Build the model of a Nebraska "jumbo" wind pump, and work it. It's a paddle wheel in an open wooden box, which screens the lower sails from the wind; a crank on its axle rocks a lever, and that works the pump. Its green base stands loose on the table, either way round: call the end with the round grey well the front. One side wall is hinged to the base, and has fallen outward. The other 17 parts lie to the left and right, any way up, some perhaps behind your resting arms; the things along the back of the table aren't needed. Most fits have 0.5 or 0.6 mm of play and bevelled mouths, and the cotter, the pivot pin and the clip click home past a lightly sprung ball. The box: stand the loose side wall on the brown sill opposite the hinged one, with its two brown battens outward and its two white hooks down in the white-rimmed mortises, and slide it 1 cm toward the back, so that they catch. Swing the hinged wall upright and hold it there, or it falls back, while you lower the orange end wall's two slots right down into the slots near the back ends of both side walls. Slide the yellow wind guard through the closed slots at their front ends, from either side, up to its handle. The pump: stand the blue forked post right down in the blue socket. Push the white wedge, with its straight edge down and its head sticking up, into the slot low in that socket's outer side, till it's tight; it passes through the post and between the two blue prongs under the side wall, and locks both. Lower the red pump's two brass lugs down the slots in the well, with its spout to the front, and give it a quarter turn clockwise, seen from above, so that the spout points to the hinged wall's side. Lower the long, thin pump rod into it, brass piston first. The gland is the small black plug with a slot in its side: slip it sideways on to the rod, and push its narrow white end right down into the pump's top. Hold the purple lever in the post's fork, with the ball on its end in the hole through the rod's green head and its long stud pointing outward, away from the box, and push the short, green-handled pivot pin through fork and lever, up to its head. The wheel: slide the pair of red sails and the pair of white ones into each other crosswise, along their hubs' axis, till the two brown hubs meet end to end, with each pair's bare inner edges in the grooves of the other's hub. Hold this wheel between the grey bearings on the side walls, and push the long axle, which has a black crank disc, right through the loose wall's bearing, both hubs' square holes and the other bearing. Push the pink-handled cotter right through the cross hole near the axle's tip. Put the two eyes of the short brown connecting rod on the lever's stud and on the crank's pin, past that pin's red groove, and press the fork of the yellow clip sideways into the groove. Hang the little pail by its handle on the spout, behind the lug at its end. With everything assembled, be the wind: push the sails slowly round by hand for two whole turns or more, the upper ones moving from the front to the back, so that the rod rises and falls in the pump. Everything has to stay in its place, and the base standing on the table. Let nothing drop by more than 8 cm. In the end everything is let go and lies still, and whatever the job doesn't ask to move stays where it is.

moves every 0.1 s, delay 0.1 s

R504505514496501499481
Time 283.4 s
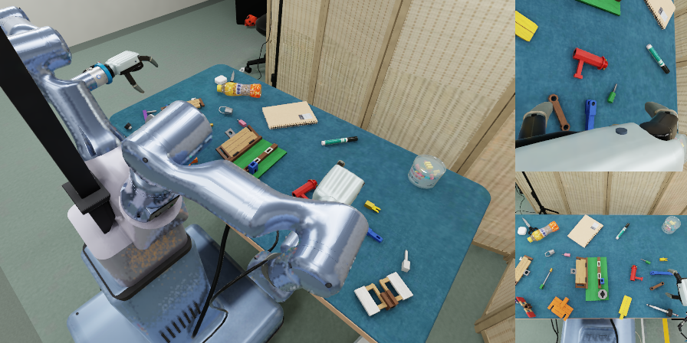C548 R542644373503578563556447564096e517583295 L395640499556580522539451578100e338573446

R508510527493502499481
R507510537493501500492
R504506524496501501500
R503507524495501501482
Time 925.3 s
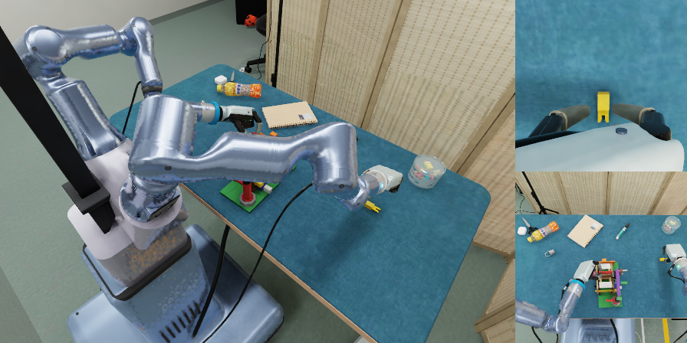C548 R584677393494600505565500576025e525582331 L494656433556564447565506576006e413583456

R505504499499501499500
R506504497498501498500
R502504498
hold
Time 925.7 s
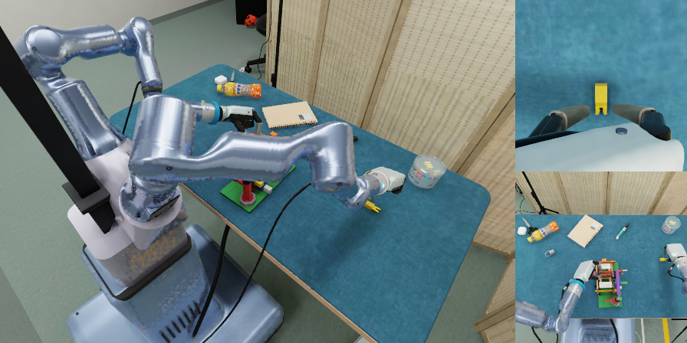C548 R586678393496600503566500575025e525583332 L494656433556564447565506576006e413583456

hold
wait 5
R500510501
R499518501
R497522499
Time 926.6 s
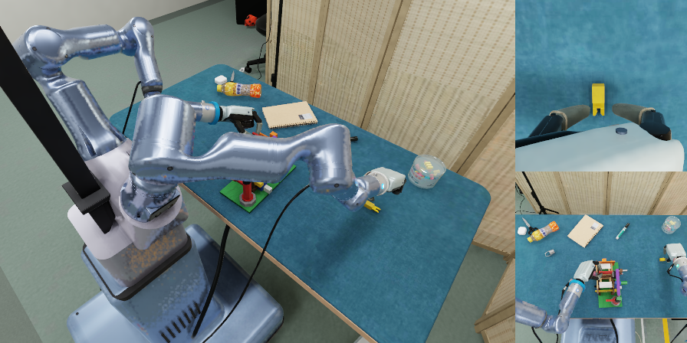C548 R586682394496600504566500575025e524587333 L494656433556564447565506576006e413583456

R498517498
R499513498
R499511499
R498511498
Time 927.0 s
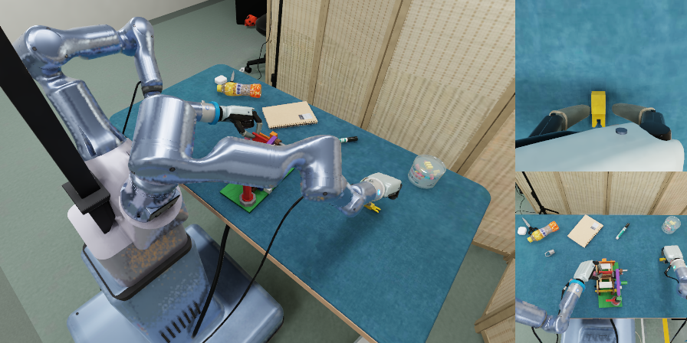C548 R586687394496600503566500575025e522593334 L494656433556564447565506576006e413583456

R499510498
R499509498
R499509498
R499510498
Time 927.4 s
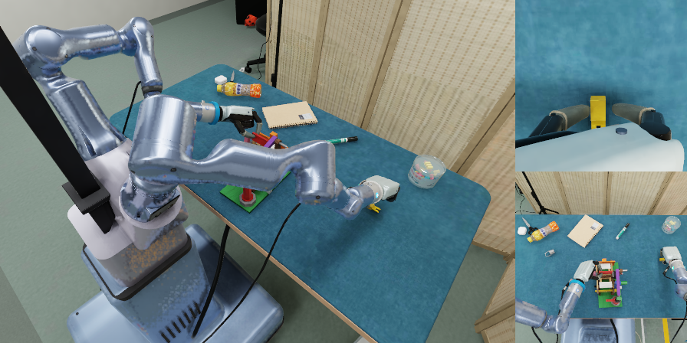C548 R586690394496600504566500575025e520596335 L494656433556564447565506576006e413583456

R499507497
R499504497
R500501498
R500501498
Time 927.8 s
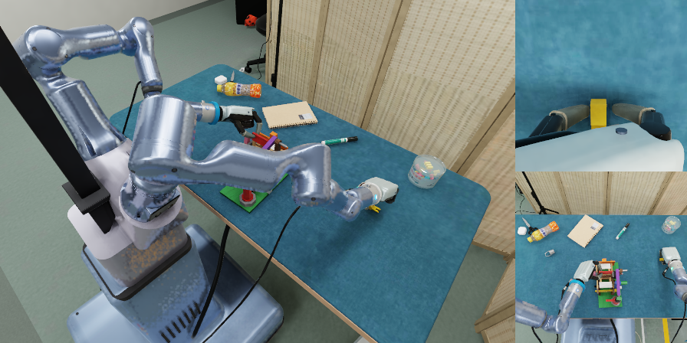C548 R585691394496600503566500575025e519598336 L494656433556564447565506576006e413583456

R499501498
R499501498
hold
hold
hold
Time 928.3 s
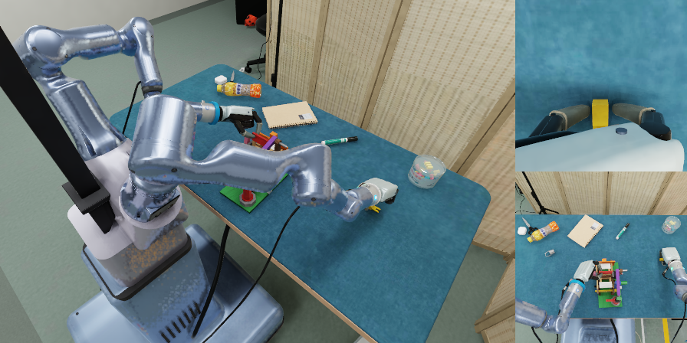C548 R585691393496600503566500575025e519598336 L494656433556564447565506576006e413583456

R500500499500500500472
R500501500500499500472
R500500500500499500488
R500500500499499499488
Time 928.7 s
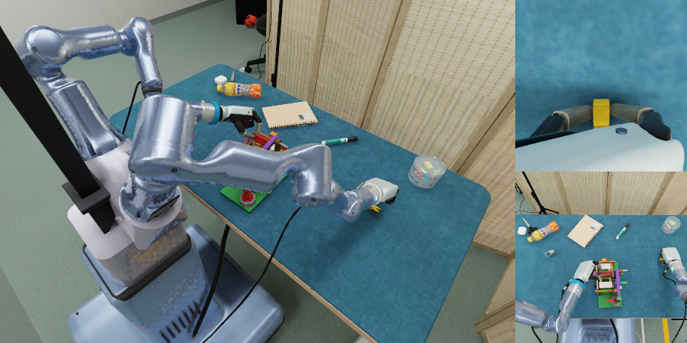C548 R585691393496600503565500576016e520597335 L494656433556564447565506576006e413583456

R499501501500500500488
R500485501
R500470500
R504474501
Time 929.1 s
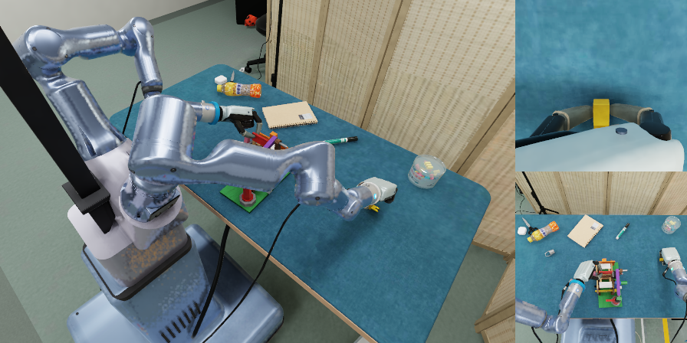C548 R585686393496600502565501576016e521593334 L494656433556564447565506576006e413583456

R505488501
R499499502
R499500502
hold
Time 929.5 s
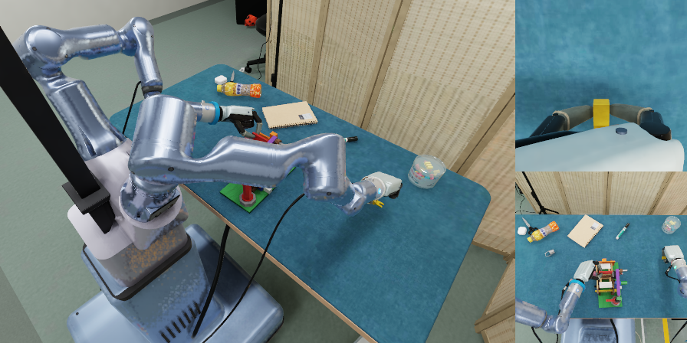C548 R585684393496600503566500575016e523588333 L494656433556564447565506576006e413583456

hold
R490496506501504507490
R481492511502507514490
R478489515503509517490
R479489514502509516490
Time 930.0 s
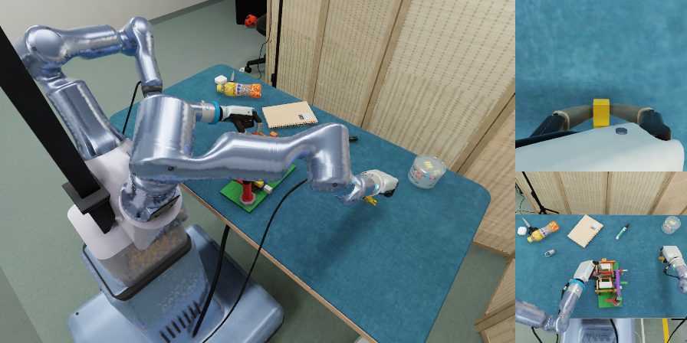C548 R578682397478597507572511569016e524582336 L494656433556564447565506576006e413583456

R477490513502509517490
R477490513502509517490
R479490513502509517490
R478490514502509517490
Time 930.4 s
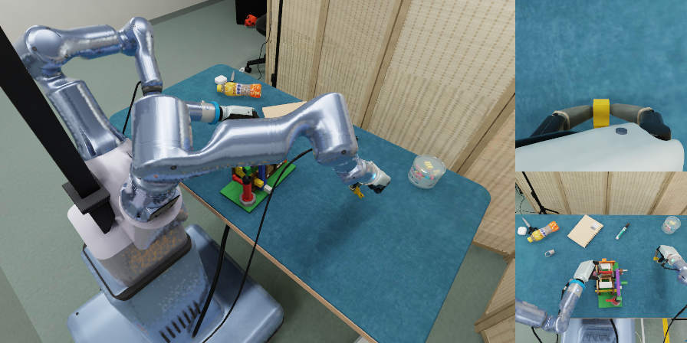C548 R569678402456589514575528559016e524573343 L494656433556564447565506576006e413583456

R478490513502509516490
R479489513501508516490
R479490512501508516490
R479490513502509516490
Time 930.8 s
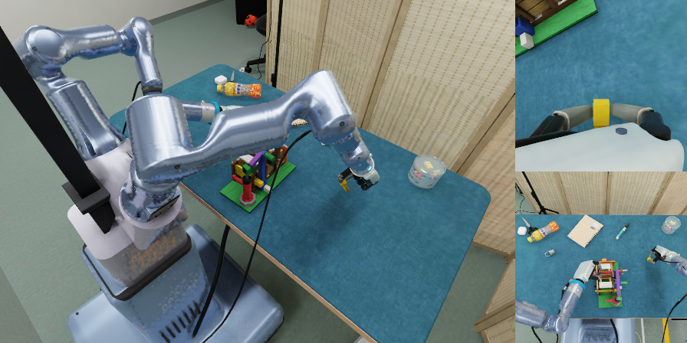C548 R561675407441578522574543552016e523569348 L494656433556564447565506576006e413583456

R478491512502509516490
R478491512502508516490
R478491513502508516490
R477491513501508517490
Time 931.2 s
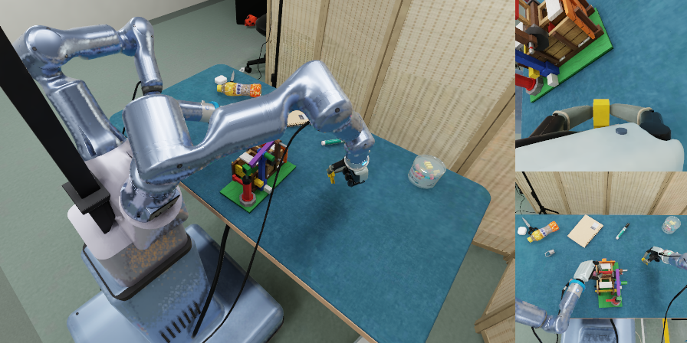C548 R553671412428561533569558543016e522567352 L494656433556564447565506576006e413583456

R476492512501508517490
R477492512502508517490
R477492512502508517490
R477492512502509517490
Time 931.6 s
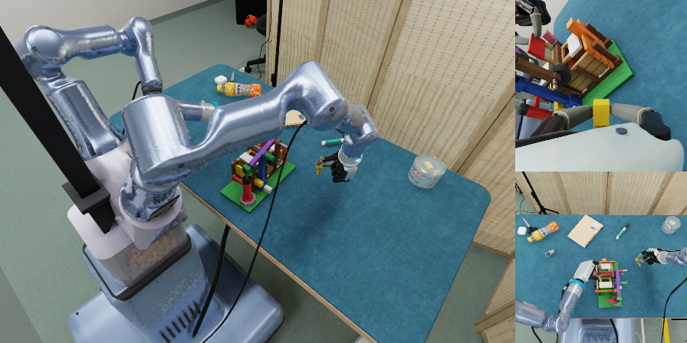C548 R542667418420539545556574536016e521569354 L494656433556564447565506576006e413583456

R476493512502509517490
R476493512502509517490
R477492512502508517490
R477492511502508516490
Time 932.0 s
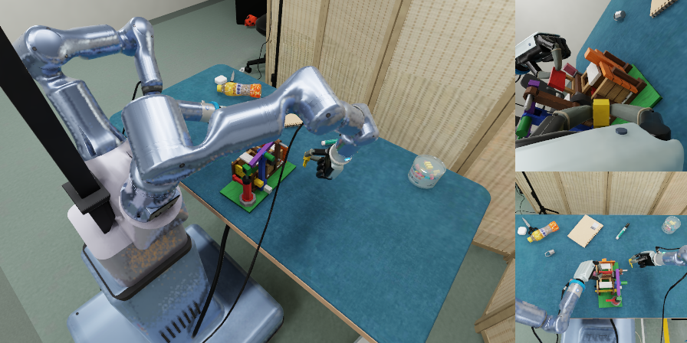C548 R533663423420518556542585532016e520572354 L494656433556564447565506576006e413583456

R486496506501505510490
R487497505501504509490
R488496507501506510490
R486496507501505510490
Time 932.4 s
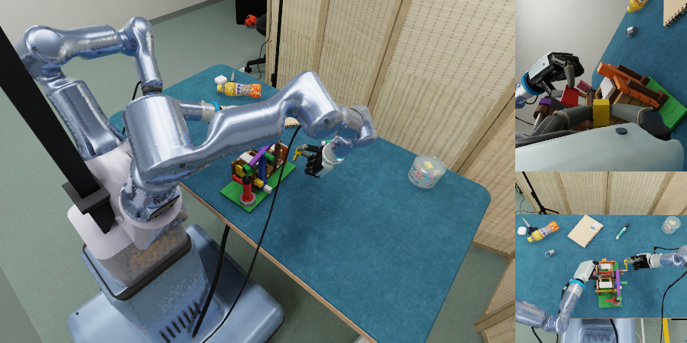C548 R527662426422506562532590531016e520574354 L494656433556564447565506576006e413583455

R491497504501503506490
R493499500501503504490
R493501498500503504490
R495501498500502503490
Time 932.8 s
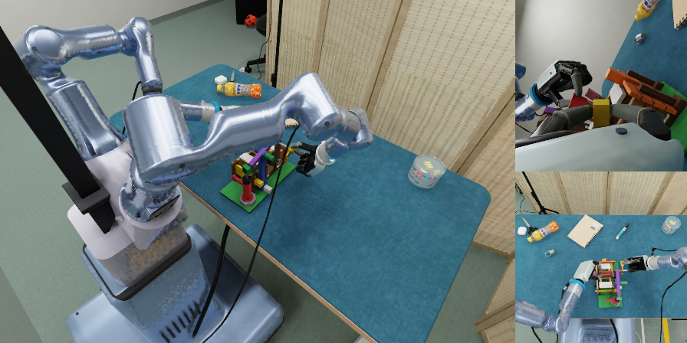C548 R524662426424501565527591530016e521574353 L494656433556564447565506576006e413583455

R495501498501502503490
R494501498501502503490
R494501497500502503490
R497500499
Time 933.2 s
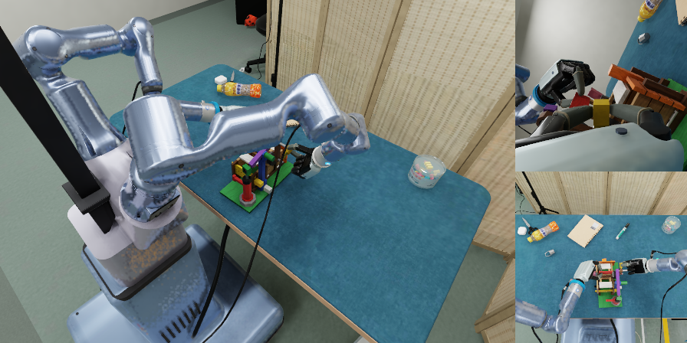C548 R521662425425498566524592531016e521574352 L494656433556564447565506576006e413583455

hold
R502500500
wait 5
R500501499
R499502497500501500490
R499501498
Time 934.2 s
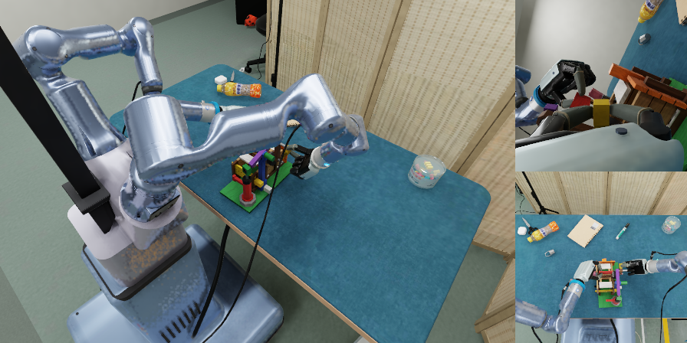C548 R521662425426497567524592530016e521573352 L494656433556564447565506576006e413583455

hold
hold
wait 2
R498502497
R495503494
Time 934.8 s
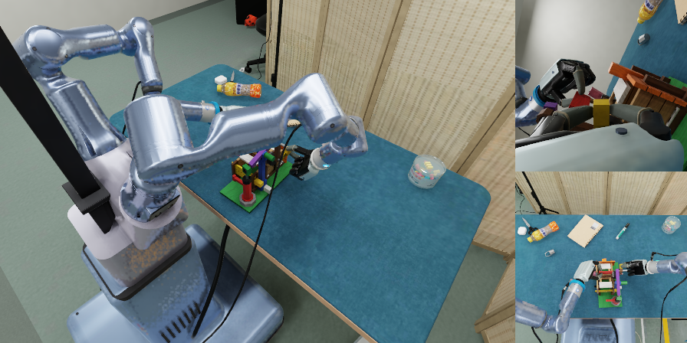C548 R520663424426497567524592530016e522572351 L494656433555564447565506576006e413583455

R494504493
R495503494
R495504494
R494504495
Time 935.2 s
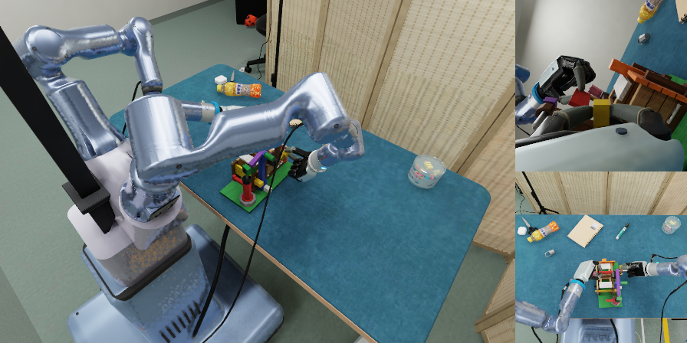C548 R520663423427497568525592531016e522572350 L494656433556564447565506576006e413583455

R494504495
R494504494
R495505492
R494505492
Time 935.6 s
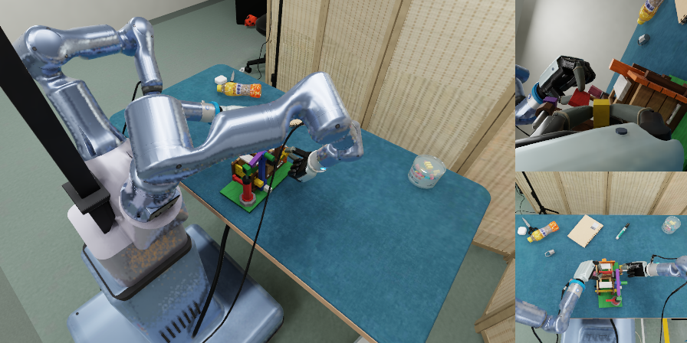C548 R520663423427497569525592531016e523571349 L494656433556564447565506576006e413583455

R493506492
R493506492
R493506492498497500490
R493506492498497500490
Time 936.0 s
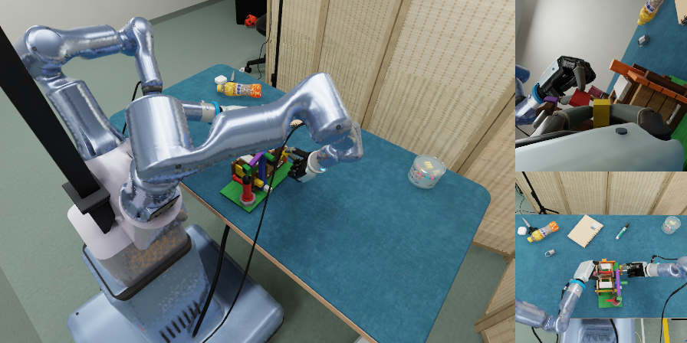C548 R520663423428497569525592531016e523571349 L494656433556564447565506576006e413583455

R493506492498497500490
R493506492498497500490
R493506493498497500490
R493506493498498500490
R493506493498498501490
R493506493498497501490
R493506493498497501490
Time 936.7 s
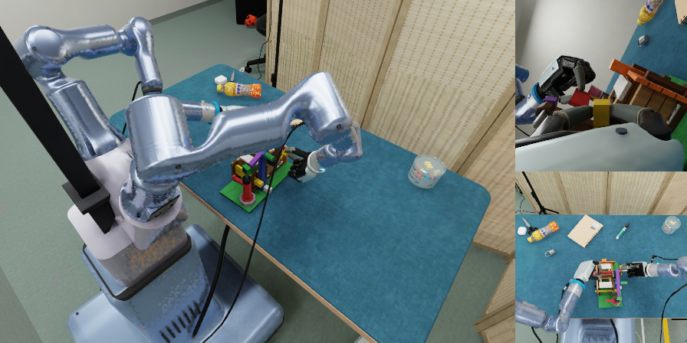C548 R519663423427497569526591531016e523571349 L494656433556564447565506576006e413583455

R493506492
R493506493
R493506493
R496504495
R498502498
R501501501
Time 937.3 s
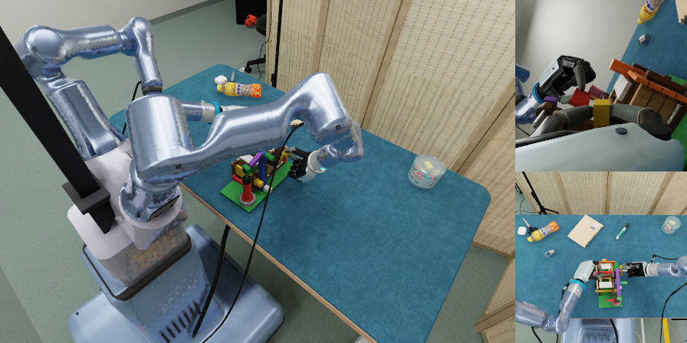C548 R519663423426497568525592531016e522572349 L494656433556564447565506576006e413583455

R503500503
R503499502
R502499502
R500500500
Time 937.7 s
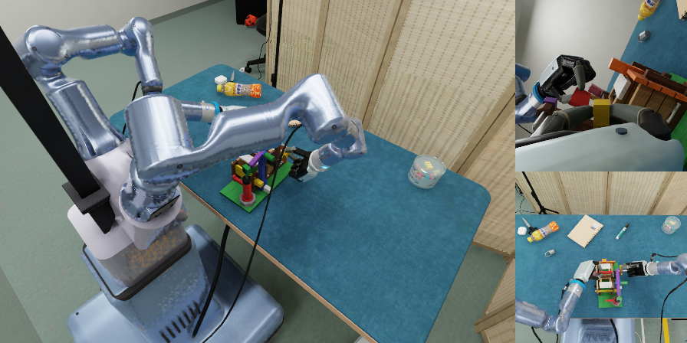C548 R520663423426498567524592530016e522573350 L494656433555564447565506576006e413583455

R498502497
R499502497
R500502497
R499502497
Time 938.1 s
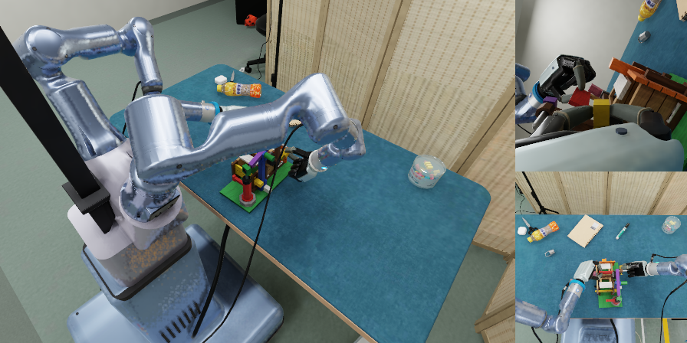C548 R520663423426497567524592531016e522572350 L494656433556564447565506576006e413583455

R497502498
R497503497
R497503495
R496504494
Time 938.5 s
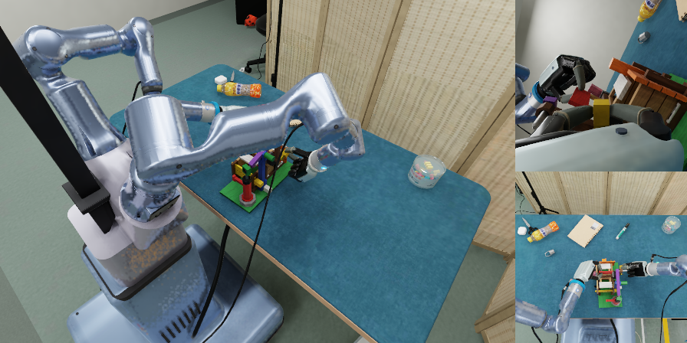C548 R519663423426497568525592531016e523572349 L494656433556564447565506576006e413583455

R494505492
R494505492
R494505493
R494505493
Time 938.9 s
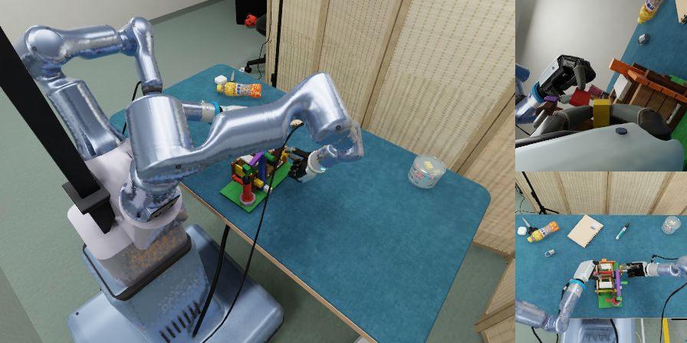C548 R519663423427497568526592531016e523571348 L494656433555564447565506576006e413583455

R494505493
R494505493
R494505493
R494505493
R494505493
R494505493
R494505493
R495505493
R495505493
R494505493
R493504493
R492503492
R493506492
R494509494
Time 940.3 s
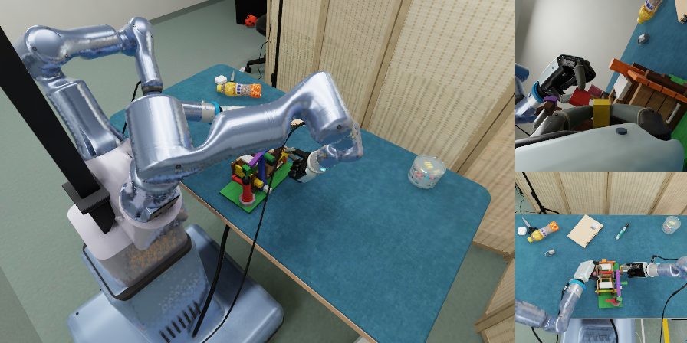C548 R519663422427497568526592531016e523571348 L494656433555564447565506575006e413583455

R494509494
R493507494
R492505494
R493506492
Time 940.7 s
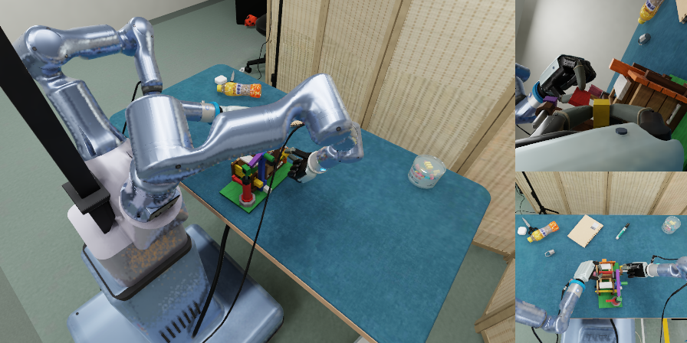C548 R519663423427497569525592531016e523572348 L493656433555564447565506576006e413583455

R494506490
R493506491
R493506492
R493506493
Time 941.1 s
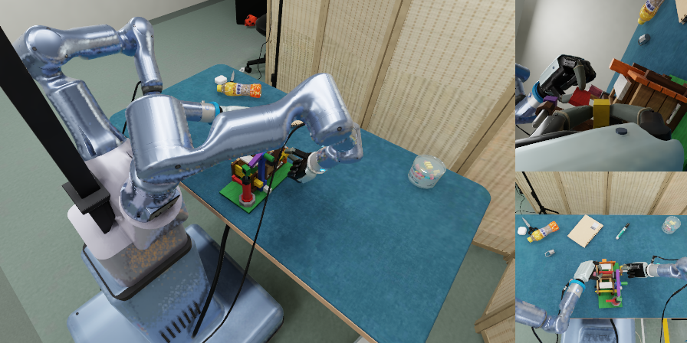C548 R519663422427497569526591531016e523571348 L494656433555564447565506576006e413583455

R493506493
R493506492
R493506493
R493506493
R493506493
R493506493
R493506492
R493506493
R493506493
R493506493
R493506493
R493506493
R495505496
R498503499
R500501501
R503499504
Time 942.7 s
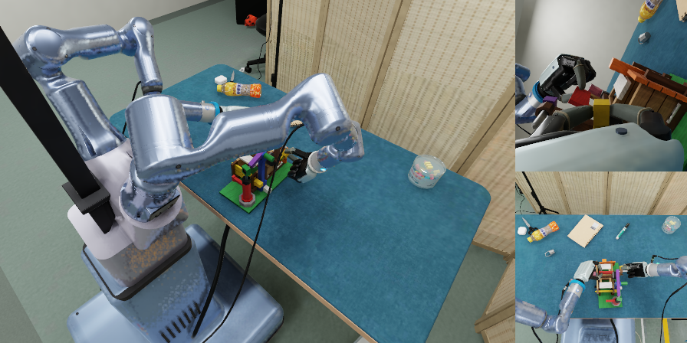C548 R519663423426497567524592530016e523572349 L494656433555564447565506576006e413583455

R502499503
R503499502
R503500500
R502501499
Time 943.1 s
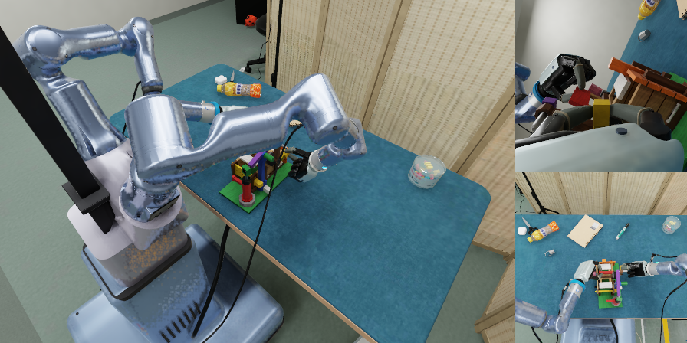C548 R520663423425498567524592530016e522573350 L493656433555564447565506576006e413583455

R499501497
R499501497
R499501497
R499501498
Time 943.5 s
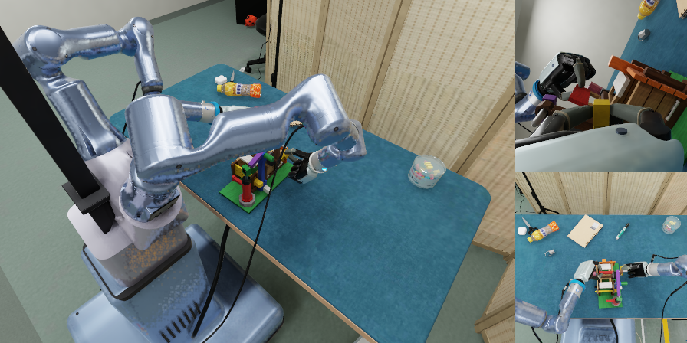C548 R519663422426498567524592530016e523572349 L493656433555564447565506576006e413583455

R498502498
R497503497
R496504495
R496503495
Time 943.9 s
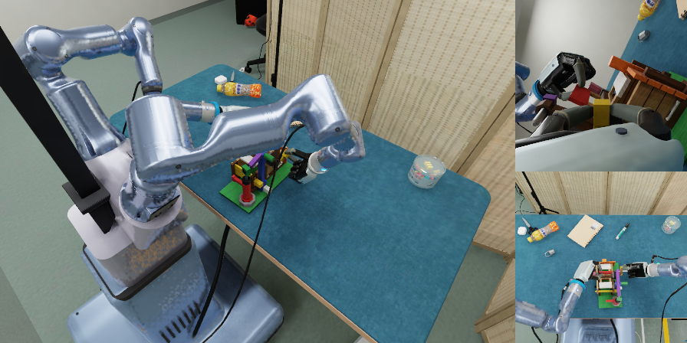C548 R519663422426497568525592531016e523572348 L493656433556564447565506576006e413583455

R496503495
R496504496
hold
hold
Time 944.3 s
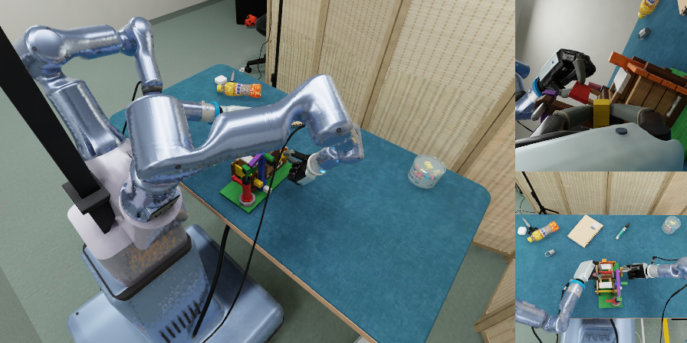C548 R518664421426498567524592530016e523572348 L493656433555564447565506576006e413583455

hold
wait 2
R498502497
R496503495
R495504493
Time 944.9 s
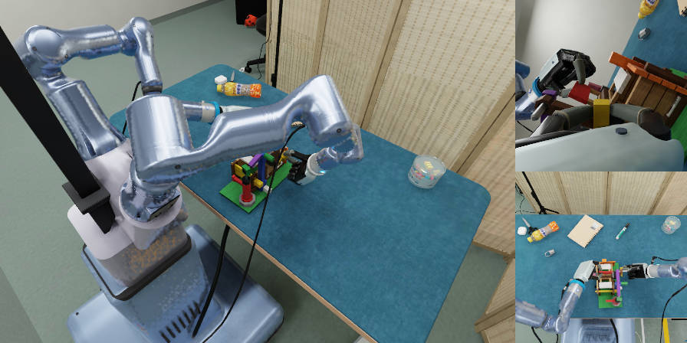C548 R518664421426497567525592531016e523572347 L493656433556564447565506576006e413583455

R495504494
R495504494
R495504494
R495504494
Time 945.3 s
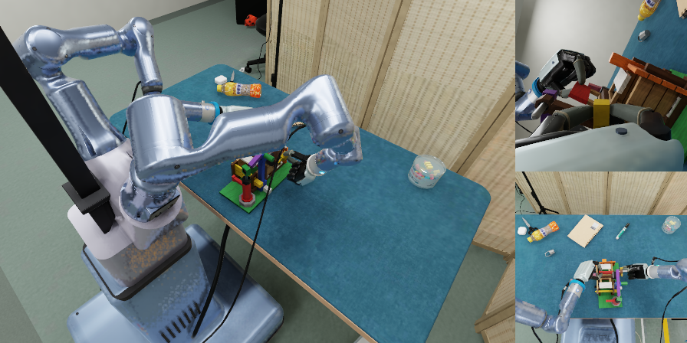C548 R518664421427497568525592531016e523571347 L494656433555564447565506576006e413583455

R495504494
R495504494
R495504494
R495504494
R495504494
R495504494
R495505494
R495505494
R495504494
R497503497499499500490
R499501499500500500490
R499501499500500500518
R499501498500500500518
R499501498500500500514
R502499501
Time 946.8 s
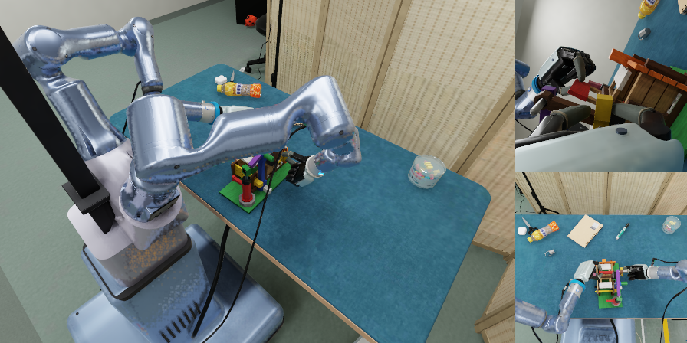C548 R517665420427497568525592531024e524572346 L494656433555564447565506576006e413583455

R503498502
R502498503
R502498502
R506499497
R509499494
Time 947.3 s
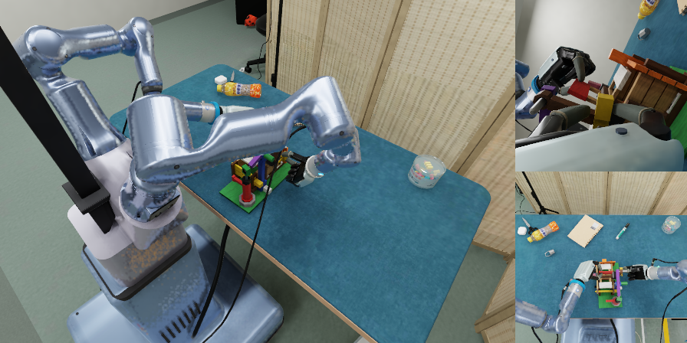C548 R519664419427497568525592531024e524572345 L494656433555564447565506576006e413583455

R510500492
R505500495
R504500496
R505500495
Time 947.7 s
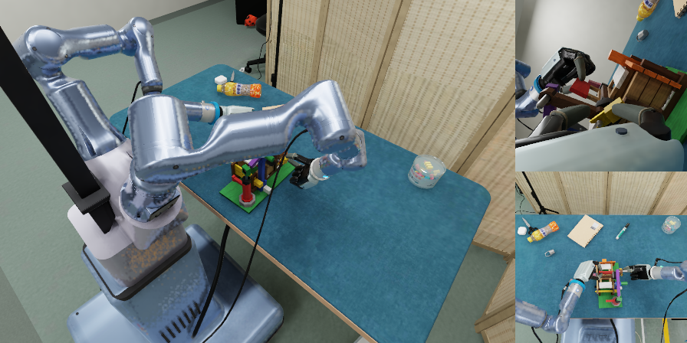C548 R521664418427497568525592531024e524573344 L494656433555564447565506576006e413583455

R506500494
R505501494
R504500495
R503501497
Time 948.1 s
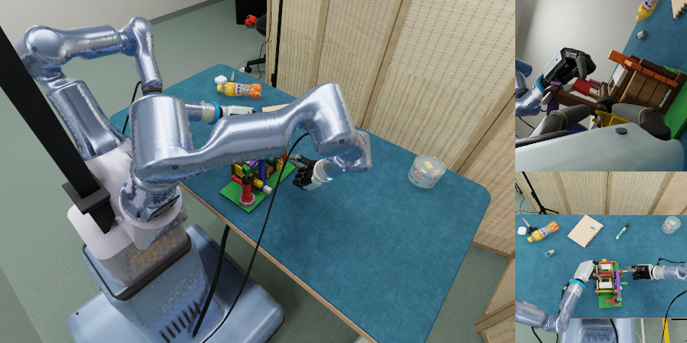C548 R524664415427497569526592531024e524573343 L494656433555564447565506576006e413583455

hold
hold
hold
hold
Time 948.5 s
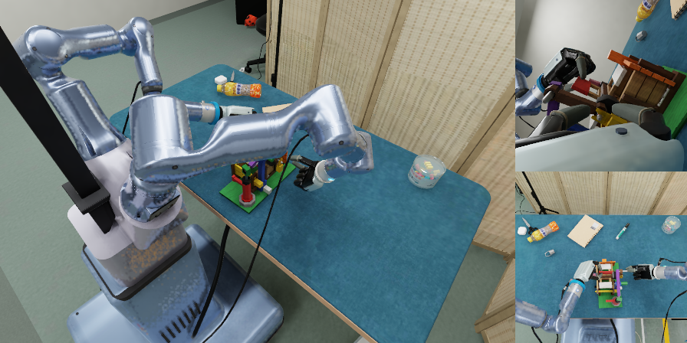C548 R524665415427497568525592531024e524573343 L494656433555564447565506576006e413583455

hold
L500500500500500500520
L500500500500500500520
L500500500500500500512
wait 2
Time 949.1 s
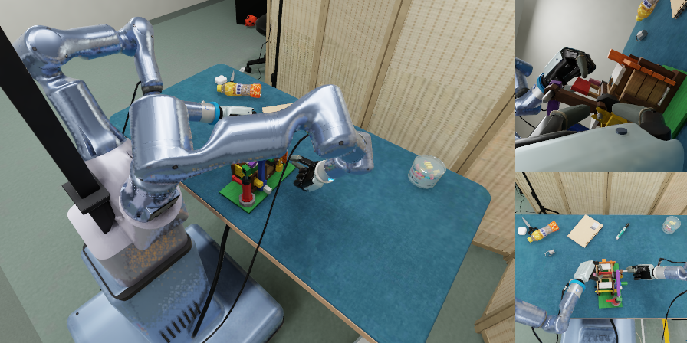C548 R524665415427497568525592531024e524574343 L493656433555564447565506576016e413583456

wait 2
L496495504
L492490508
L490487512
L489487512
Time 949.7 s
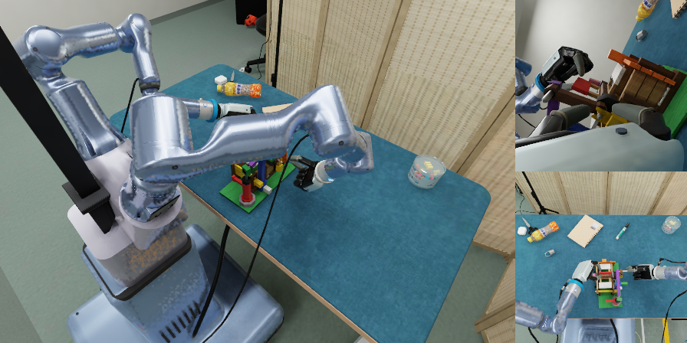C548 R524665415427497568525592531024e524574343 L491652436555564447565506576016e411580457

L493493507
L497498504
hold
hold
